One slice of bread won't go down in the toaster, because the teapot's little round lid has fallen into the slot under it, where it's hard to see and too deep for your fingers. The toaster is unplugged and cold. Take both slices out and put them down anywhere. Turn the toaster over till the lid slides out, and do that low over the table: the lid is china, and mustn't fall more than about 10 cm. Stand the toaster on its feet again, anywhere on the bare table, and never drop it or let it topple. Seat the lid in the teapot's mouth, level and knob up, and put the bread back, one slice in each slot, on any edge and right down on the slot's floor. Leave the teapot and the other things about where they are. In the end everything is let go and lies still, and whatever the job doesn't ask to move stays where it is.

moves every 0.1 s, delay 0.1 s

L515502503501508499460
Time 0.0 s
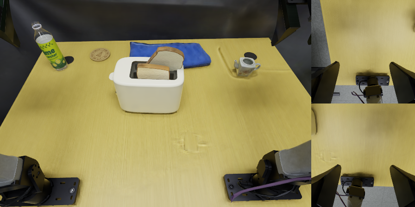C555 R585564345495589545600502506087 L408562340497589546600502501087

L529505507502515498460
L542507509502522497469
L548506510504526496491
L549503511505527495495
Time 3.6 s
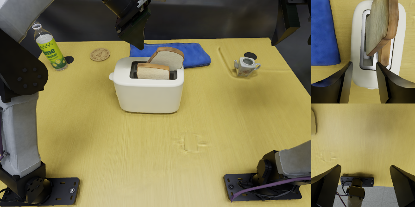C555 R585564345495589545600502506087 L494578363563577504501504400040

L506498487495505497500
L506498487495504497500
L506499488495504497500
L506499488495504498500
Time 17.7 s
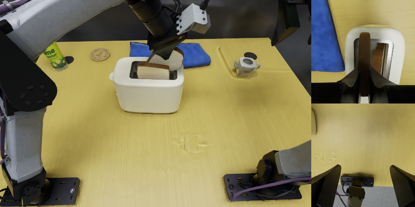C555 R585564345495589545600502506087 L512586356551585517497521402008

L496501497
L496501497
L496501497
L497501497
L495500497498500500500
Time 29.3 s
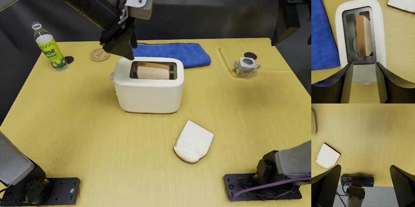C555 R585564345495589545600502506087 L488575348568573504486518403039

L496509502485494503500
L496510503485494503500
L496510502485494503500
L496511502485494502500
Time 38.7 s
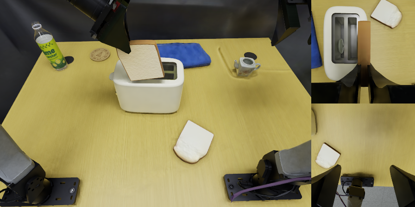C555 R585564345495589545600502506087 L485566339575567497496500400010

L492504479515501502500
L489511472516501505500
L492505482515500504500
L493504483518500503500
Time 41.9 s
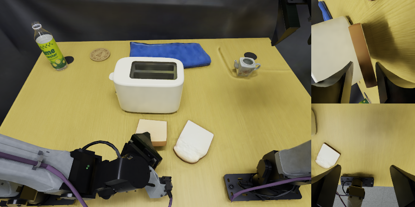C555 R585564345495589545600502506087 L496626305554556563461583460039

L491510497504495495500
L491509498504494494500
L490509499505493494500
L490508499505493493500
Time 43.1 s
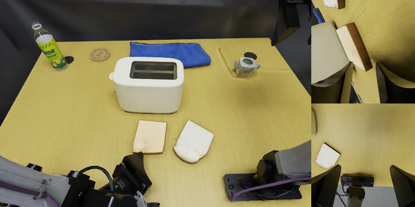C555 R585564345495589545600502506087 L489633292558555560461583461039

L477438513498490496510
L484438526493490496510
L485454537487492498507
L489469538483495501500
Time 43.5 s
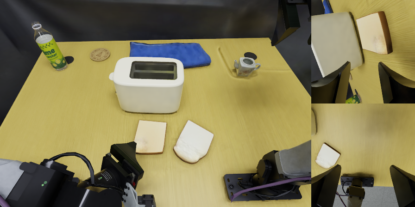C555 R585564345495589545600502506087 L486612297559554560477583449049

L496477533480500501500
L503477529478503498500
L507474526476505495500
L510471524476506492500
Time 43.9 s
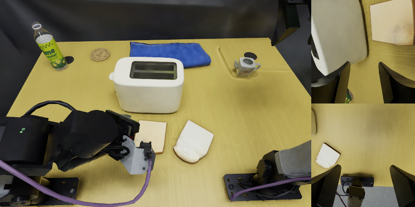C555 R585564345495589545600502506087 L484605310556564553483571432049

L513472522475506491500
L514476521475506492500
L513479521474506492500
L513479521474506491500
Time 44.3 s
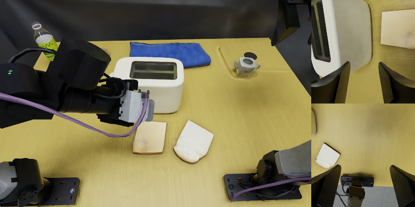C555 R585564345495589545600502506087 L486594323562570535491551414049

L512482522474505490500
L512484521474505490500
L509491510481505492500
L509494508483504493500
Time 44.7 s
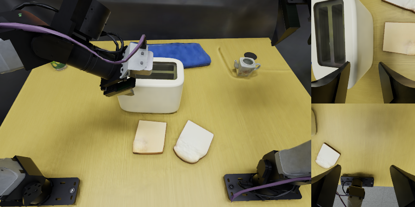C555 R585564345495589545600502506087 L489589334569570518496529404049

L507496507484503493500
L508494514484502493500
L505497512489501495500
L505499507490501496500
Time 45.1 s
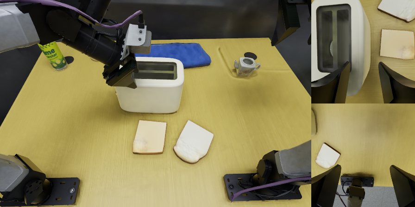C555 R585564345495589545600502506087 L490588337573568508496517402049

L505500505491501497500
L504500509491500497500
L503502510491500497500
L503503508492500497500
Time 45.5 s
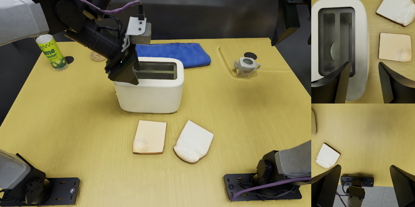C555 R585564345495589545600502506087 L491588340575566502495509400049

L503502507492500497500
L503501507492500497500
L503501506494500498500
L502501504495500499500
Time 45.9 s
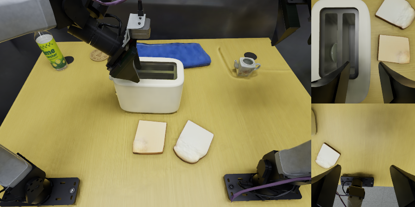C555 R585564345495589545600502506087 L492589343577564498496502400049

L501501501497500499500
hold
hold
hold
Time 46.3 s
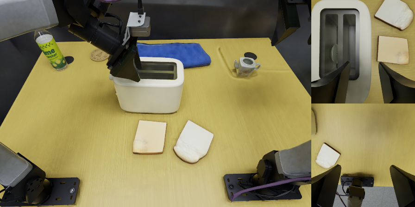C555 R585564345495589545600502506087 L492589342577563497495501400049

hold
L500502501
L501502501
hold
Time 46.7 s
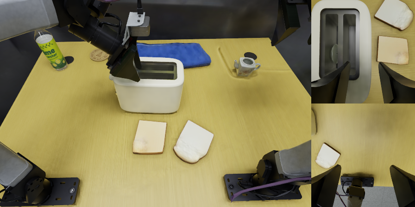C555 R585564345495589545600502506087 L492589342578563497496500400049

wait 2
L508513501500500501500
L515524502501500502500
L518530503
L519534502
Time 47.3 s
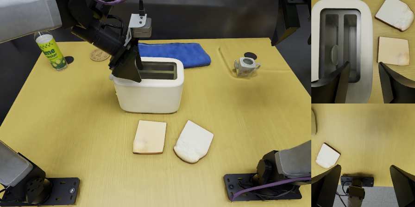C555 R585564345495589545600502506087 L493591343578563496495499400049

L515529503502498502500
L511523506503497502500
L509520506504498502500
L509521505504498502500
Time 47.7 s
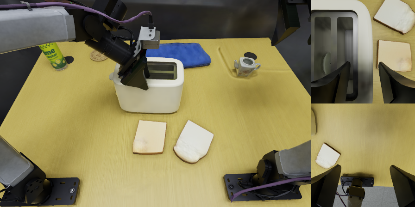C555 R585564345495589545600502506087 L498598342578563494495497400049

L509523503503498503500
L508524502503498503500
L508523503503498503500
L508523503503498503500
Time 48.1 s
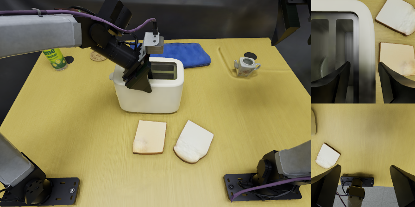C555 R585564345495589545600502506087 L500602342578563494495498400049

L506518503503498502500
L504516503503498503500
L502516503503498503500
L502516503503499503500
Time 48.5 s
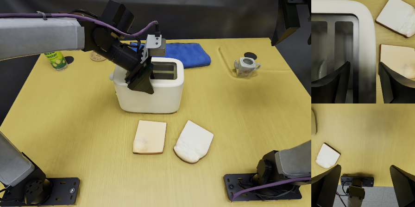C555 R585564345495589545600502506087 L501603342578562495495498400049

L501516503503499503460
L501516503503499503460
L501515503504499503464
L500516504504498504464
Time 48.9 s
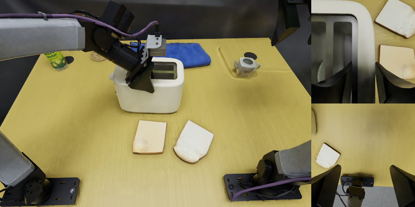C555 R585564345495589545600502506087 L502603342578562494495497400036

L500516504504498504464
L500516504504499504490
L500516504504499504490
L506504506506499503490
L511493508507500502490
L517485510510500504490
L523477512512500504490
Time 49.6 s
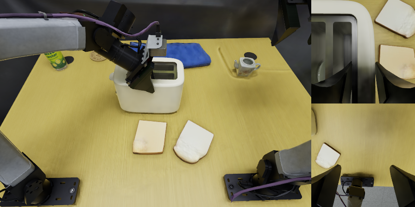C555 R585564345495589545600502506087 L502603342577564494495497400036

L526472513513500504490
L528467515515501503490
L529463515516501502490
L531460515517502501490
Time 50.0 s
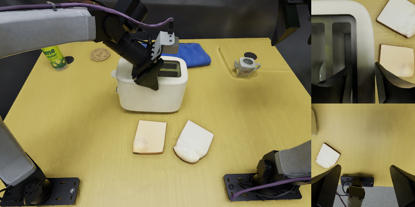C555 R585564345495589545600502506087 L505601343570571495497497400036

L529456515518502499490
L527452515518502498490
L523448514517502496490
L519442515518501495490
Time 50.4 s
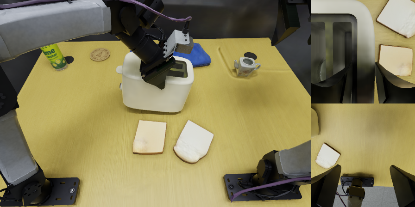C555 R585564345495589545600502506087 L510599342562578494496496400036

L515438517518500493490
L512436517519500492490
L512444516518500492490
L511453515518501492490
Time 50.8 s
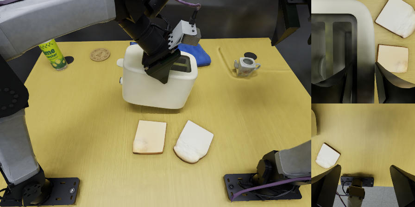C555 R585564345495589545600502506087 L511593342561579495496497400036

L512460515517501492490
L513463515517501491490
L514462516518501491490
L515459517519501490490
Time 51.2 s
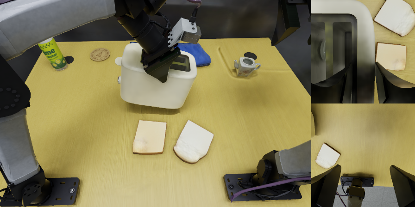C555 R585564345495589545600502506087 L510592342559580494496495400036

L515459518519501489490
L515458517519501489490
L515458517519501489490
L516459517519501489490
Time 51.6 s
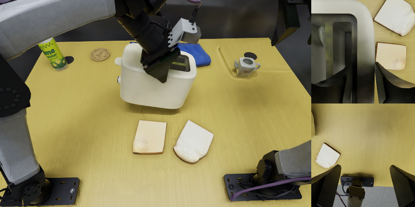C555 R585564345495589545600502506087 L510592342559581494496495400036

L515461517519501489490
L515463517520502488490
L515466517520502488490
L515468517520502487490
L515467517521502487490
L516463518522502486490
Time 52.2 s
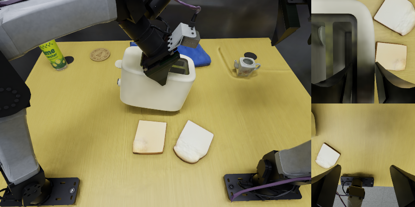C555 R585564345495589545600502506087 L510596341558581493496494400036

L516458519524502484490
L517456520525502483490
L517458521525502483490
L518459522524502484490
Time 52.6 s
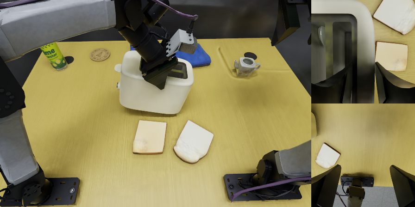C555 R585564345495589545600502506087 L509598340558581493496494400036

L519460522524502484490
L519462523524503484490
L517465523523503483490
L516468523521503482490
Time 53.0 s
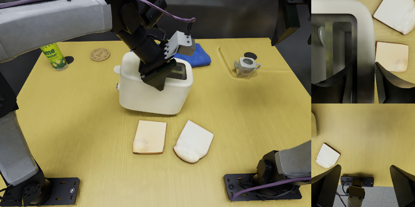C555 R585564345495589545600502506087 L508599340559580494496496400036

L514470522520503482490
L513472521519504482490
L512474521518504482490
L511477520517504483490
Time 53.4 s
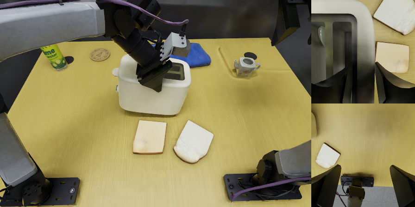C555 R585564345495589545600502506087 L506600340563577495497496400036

L511479519517504484490
L510482517516504486490
L510485516515503487490
L509487515514503489490
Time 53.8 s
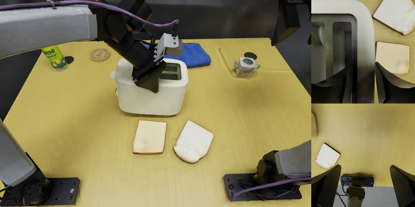C555 R585564345495589545600502506087 L504601340567574495497496400036

L510487515514503490490
L510489514513503491490
L509491513512503492490
L508493513512502493490
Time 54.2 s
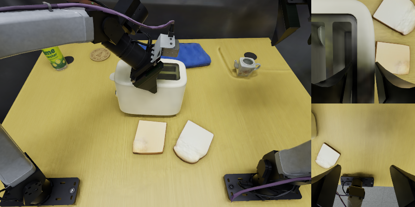C555 R585564345495589545600502506087 L503601340569573495497495400036

L508494512512502493490
L508496511511502494490
L507498511510502495490
L507497511509502496490
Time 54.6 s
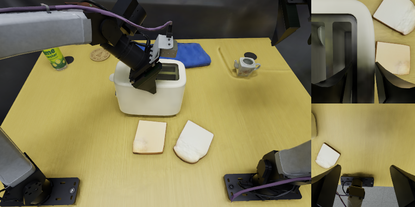C555 R585564345495589545600502506087 L503602340570572495497496400036

L507497511510502496490
L508497511510502496490
L508497511510502496490
L508497511510502496514
L507497511510502496511
L508497511510502496510
L507495513509501496500
